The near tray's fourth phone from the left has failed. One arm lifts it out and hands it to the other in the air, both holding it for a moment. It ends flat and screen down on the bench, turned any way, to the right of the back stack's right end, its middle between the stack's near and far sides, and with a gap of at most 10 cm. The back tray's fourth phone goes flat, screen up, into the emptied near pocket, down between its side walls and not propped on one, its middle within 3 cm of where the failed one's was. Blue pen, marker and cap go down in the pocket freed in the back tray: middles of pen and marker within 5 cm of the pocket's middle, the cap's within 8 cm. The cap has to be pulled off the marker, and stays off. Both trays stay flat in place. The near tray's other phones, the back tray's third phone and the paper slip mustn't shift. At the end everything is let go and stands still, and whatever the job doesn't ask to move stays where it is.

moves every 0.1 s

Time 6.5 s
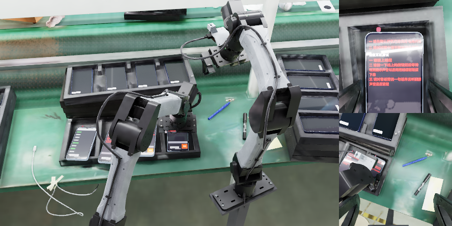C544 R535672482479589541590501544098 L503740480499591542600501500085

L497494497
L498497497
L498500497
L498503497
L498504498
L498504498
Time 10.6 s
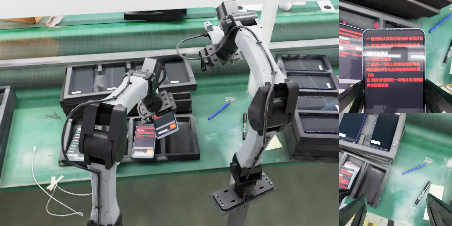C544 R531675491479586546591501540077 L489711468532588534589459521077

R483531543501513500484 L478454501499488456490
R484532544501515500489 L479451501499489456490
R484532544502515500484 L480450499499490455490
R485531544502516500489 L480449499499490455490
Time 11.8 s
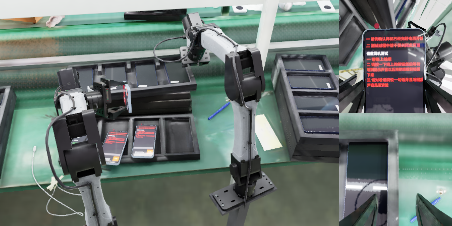C544 R517702530492584553599500516051 L461688469580528553497414551077

R494496513503501500500 L502476493501503491490
R496492510503501500500 L501478495503503494490
R496492508503501500500 L500479496505502496490
R497494506503501500500 L500478497506502497490
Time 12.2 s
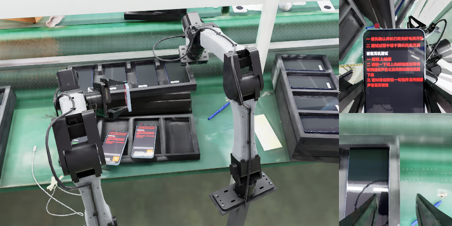C544 R517702531491584554599500516051 L462686468582525552493415552077

R498495505 L500481497505502498490
R498496504 L501488498503502499490
R497496504 L500493501
R497497503 L499495502
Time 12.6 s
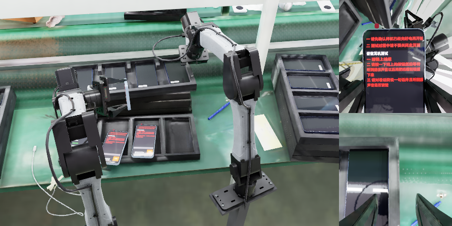C544 R516701532492583555599499515051 L462683467583522551492414550077

R498497502 L498495503
R499498501 L499496503
L499498502
hold
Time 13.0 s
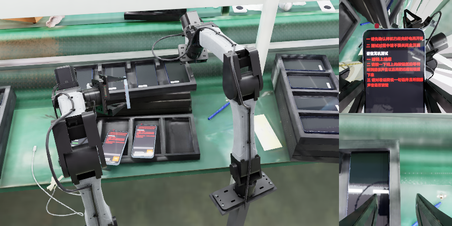C544 R516701532492583556599499515051 L462682468583522551492413549077

hold
hold
hold
L500502501
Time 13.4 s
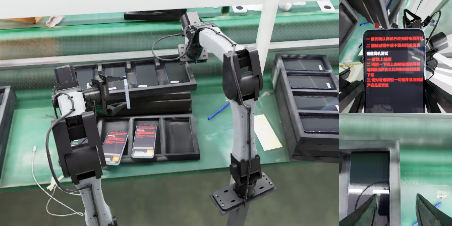C544 R516701532492583556599499515051 L462682468583522551493413548077

L500502501
L499502501
L499502501
L500502501
L500502501
L500502501
L500502501
L499502501
L500502501
R500506505 L500502501
R500511510
R501521517
R502528521
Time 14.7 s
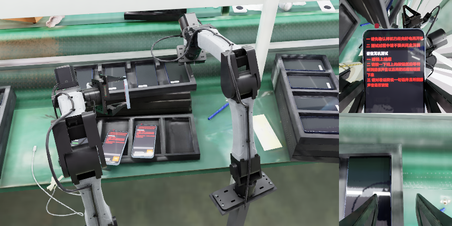C544 R514705537492582557599500515051 L462682468583522551493413549077

R504529515
R506528507
R508523500
R510527494496499499500
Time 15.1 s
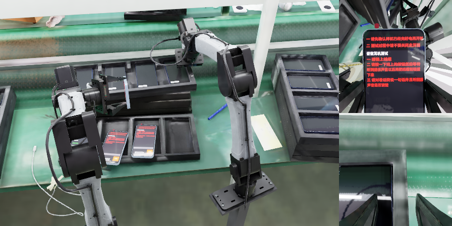C544 R513710541491580559599500514051 L462682468583522551493413549077

R510523492495499499500
R510521491495499498500
R510521490494499498500
R511521490494499498500
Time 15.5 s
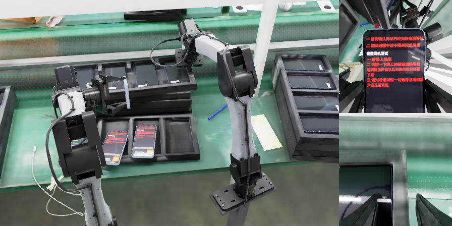C544 R513710541491579560599501515051 L462682468583522551493413549077

R511521490494499498500
R511522490494499498500
R511522490494499498461
R511522490494499498461
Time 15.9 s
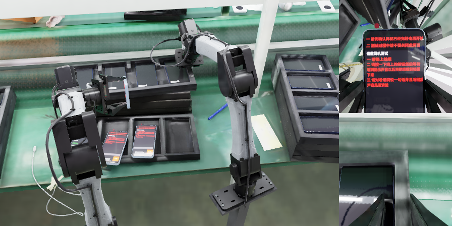C544 R514710542490579560599502514024 L462682468583522551493413549077

R515522490494500496480
R508521489494498497500
R505514492495499498500
R505514492495499498500
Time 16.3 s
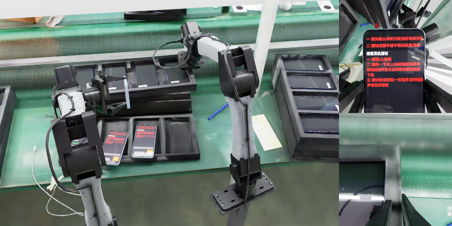C544 R515712541491580559599500515013 L462682468583522551493413549077

R505514491495499498500
R506514490495499499500
R506514489495500499500
R507515489495500499500
R507515489495500498500
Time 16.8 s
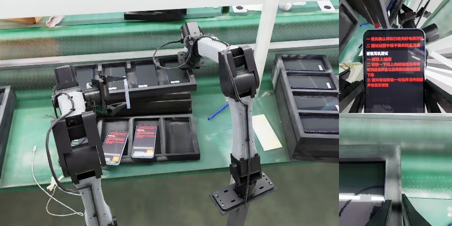C544 R515712541490579560599500515013 L462682468583522551493413549077

R506515489494500498500
R506514489494500498500
R506514490495500498500
R506514490495500499500
R506514490494500498500
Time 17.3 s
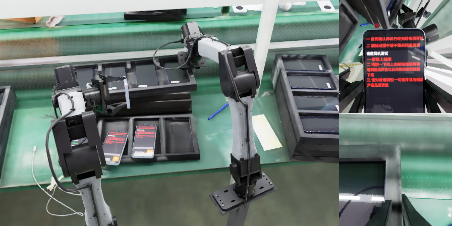C544 R515712541490579560599501515013 L462682468583522551493413549077

R506514489494500498500
R506513490495500498500
R507514489494500498500
R507515487494500498500
R508515483494500498500
R509516480494500498500
R510517477494500498500
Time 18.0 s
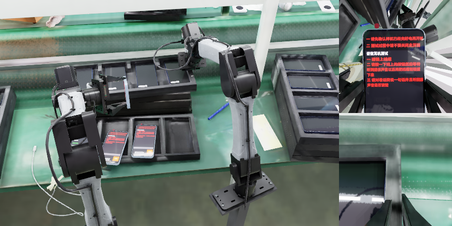C544 R515712540489578562599501516013 L462682468583522551493413549077

R511517475493500498500
R513518473492500497500
R513519473492501497500
R511517478492501497500
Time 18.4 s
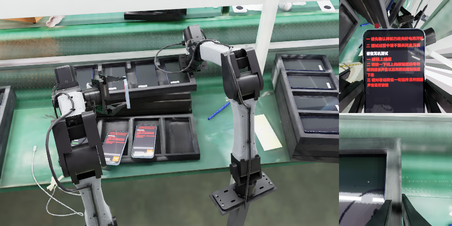C544 R516712537488577563599502517013 L462682468583522551493413549077

R510516482491501496500
R508514487492501496500
R506513490492501496500
R506513491492501496500
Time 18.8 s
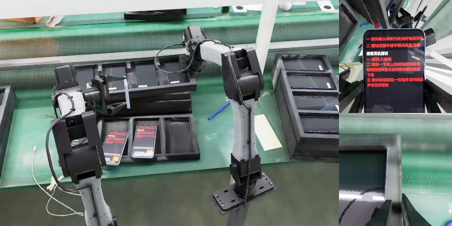C544 R516712536488578561599502517013 L462682468583522551493413549077

R506513492493501497500
R506513493494501497500
R506513493494501497500
R506513493494501497500
R506513493494501497500
R506513493495501497500
R506513493495501497500
R499511492494501497500
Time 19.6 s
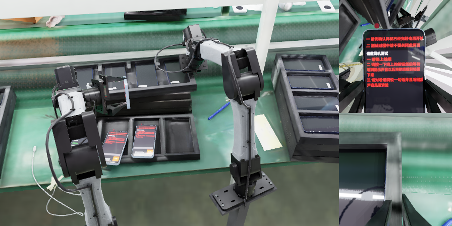C544 R516712536488579560599502517013 L462682468583522551493413549077

R493508492494501497500
R490505492495502497500
R485503493496502498500
R482501493497501499500
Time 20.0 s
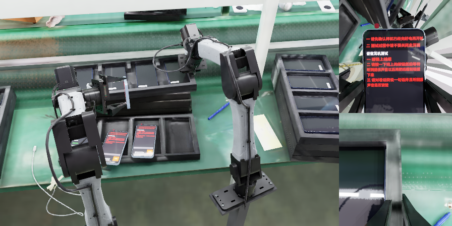C544 R516712535494581559599498514013 L462682468583522551493413549077

R480500494497500501500
R477499494497498502500
R476499494498497503500
R475499493498497504500
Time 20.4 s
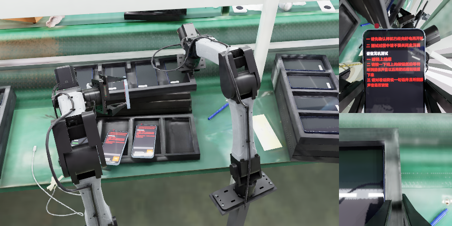C544 R516712535498581558599495511013 L462682468583522551493413549077

R474499492498496504516
R473499492498496505516
R470500491498495506516
R467500490497495506509
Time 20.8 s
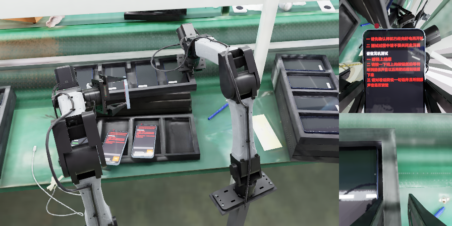C544 R517712535501581558599492509031 L462682468583522551493413549077

R467501490497494507505
R464501490497493508500
R467502491497493508500
R468501492497493508500
R468501492497493508500
R467500492497493508500
R500500500500500500500
hold
R498500499
R497501499
R497501499
R497501499
R497501499
R497501499
R497500499
R497500499
R497500499
R497500499
R498500499
R498500499
R498500499
R498500499
R498500499
R498500499
R501499500
R504497500
R507487499
R509477497
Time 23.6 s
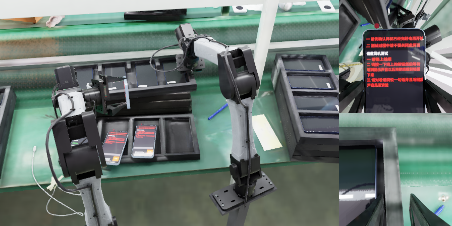C544 R517712534502582557599491509035 L462682468583522551493413549077

R509466494
R508455494503500501500
R508455498506501502500
R506455504509501502500
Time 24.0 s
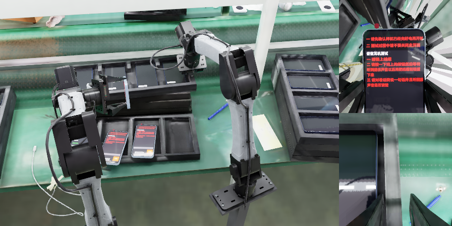C544 R517710530502586551599491511035 L462682468583522551493413549077

R505459506509501502500
R504465506509502502500
R500467504508501502500
R495469502507501502500
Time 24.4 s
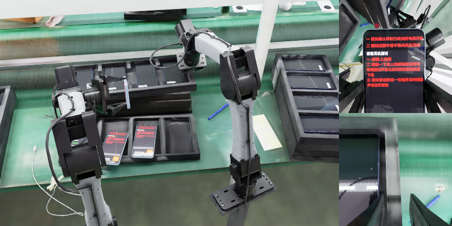C544 R517708529501586552599491512035 L462682468583522551493413549077

R483469498505500504500
R473471496503499505500
R466475495501499506540
R463483495500500506540
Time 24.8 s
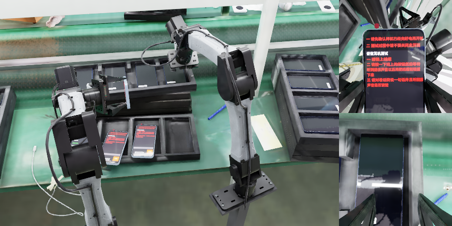C544 R508704526497586551599494516056 L462682468583522551493413549077

R470491497499501505535
R477492499499502505517
R490488504501503504508
R497486507503504503500
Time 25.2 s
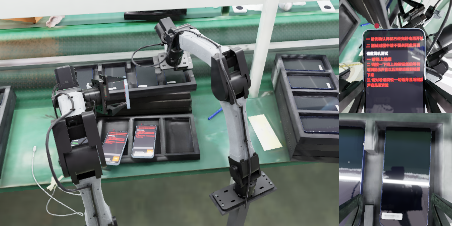C544 R498705523493589546598498519091 L462682468583522551493413549077

R502486508504504502500
R503487508504503502500
R503487507504503501500
R503487507504503501500
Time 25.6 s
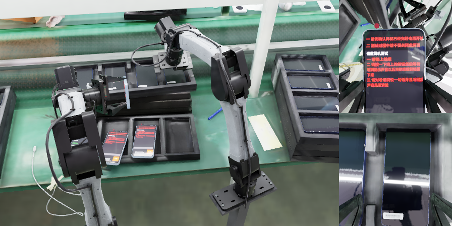C544 R498704523492588546598500518091 L462682468583522551493413549077

R503488507504503501500
R504492505503502500500
R505495504
R504496503
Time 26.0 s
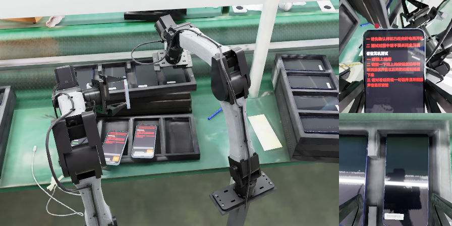C544 R498703524491587548599500517091 L462682468583522551493413549077

R503496503
R503496502
R502497501
R501498500
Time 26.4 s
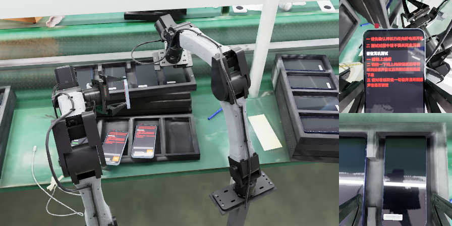C544 R498702524492587549599499516091 L462682468583522551493413549077

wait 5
R501501501
R503503501500501500500
R507509503500503500500
R511515503499504500500
R513520501498505499500
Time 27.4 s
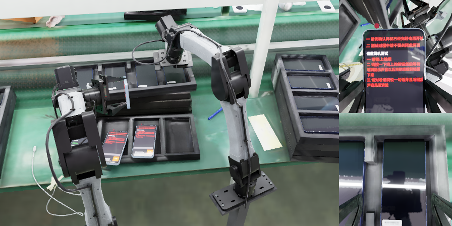C544 R499704526493586550599500515091 L462682468583522551493413549077

R512520499498504499500
R507518498499503499500
R506516497
R506514496
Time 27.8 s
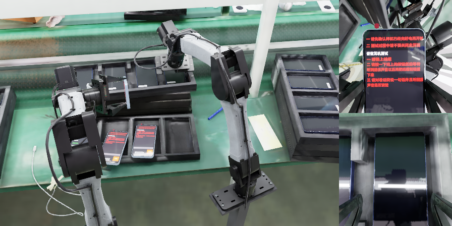C544 R500709527494586550599499513091 L462682468583522551493413549077

R505514496
R505511496
R505508496
R504505496
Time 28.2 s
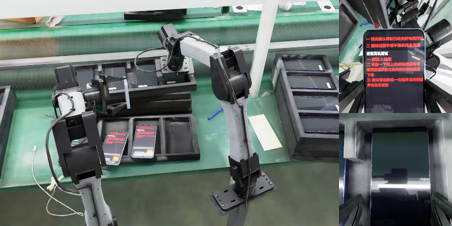C544 R500712527494587550599499513091 L462682468583522551493413549077

R504504496
R504503497
R504503497
R504503497
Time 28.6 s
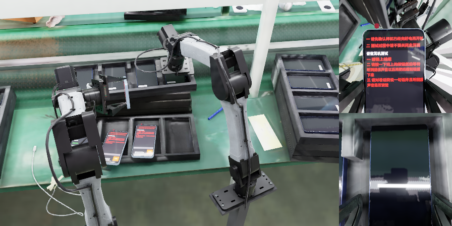C544 R500712526495587550599499512091 L462682468583522551493413549077

R504502497
R503501498
R502501499
R502501500
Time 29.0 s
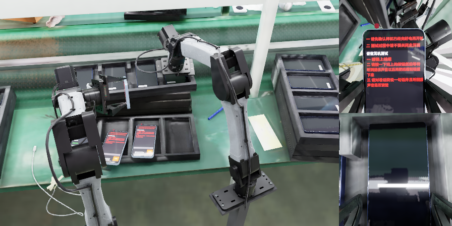C544 R501712526495587550599499512091 L462682468583522551493413549077

hold
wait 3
R500501499499500500460
R500501499499500500460
R500501500499500500475
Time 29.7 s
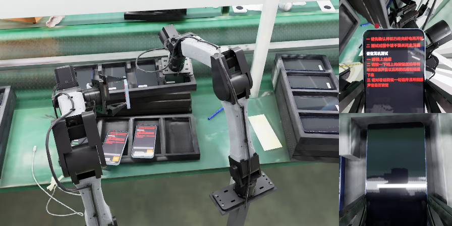C544 R501712526495587550599500511077 L462682468583522551493413549077

R500501500500499500475
R500501500500499500475
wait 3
R500500500499498500490
R500496500499497500490
R500492500500496500490
R499486500500496500490
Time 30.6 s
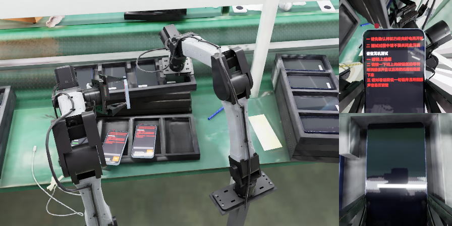C544 R502712526494587549599499513077 L462682468583522551493413549077

R499479500500497500490
R497470501
R495463504502498502490
R492459505505498504490
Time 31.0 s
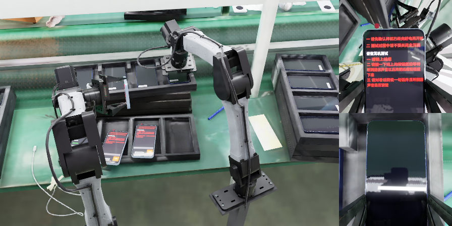C544 R504708523497589545599497514077 L462682468583522551493413549077

R490459504505498504490
R492468488504499503490
R491470477505500503490
R493474456505501503490
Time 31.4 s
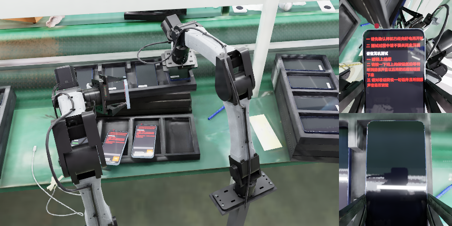C544 R505702519496589545599497514077 L462682468583522551493413549077

R492476439505502503490
R493479429505504503490
R495482429505506503490
R497486429505507503490
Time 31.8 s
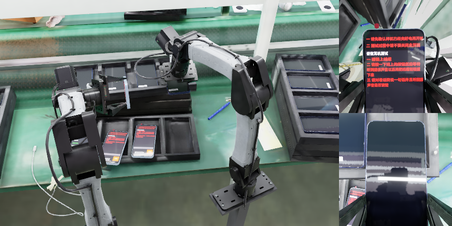C544 R503698494495589546599498514077 L462682468583522551493413549077

R499489429504508502490
R500495432505509502490
R501501436505509503490
R502518449505509503490
